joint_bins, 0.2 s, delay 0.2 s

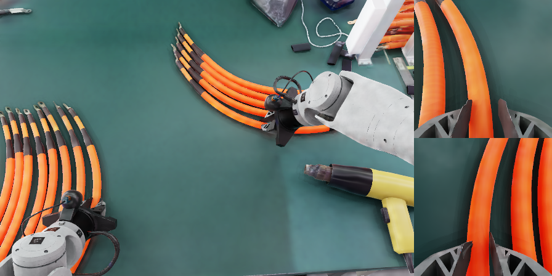R joints -8 -64 -37 -49 63 4 32, 598 -144 16, 33 41 -85, 93 -32 20, 18. L joints 105 -31 -67 -114 -66 22 28, 408 270 20, 70 -8 -71, -11 -99 0, 26. Camera 106 30 804, 50 -3 -86, -6 -100 0

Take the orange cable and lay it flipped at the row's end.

145 133 129 112 131 143 130 0 137 138 101 114 94 131 126 83
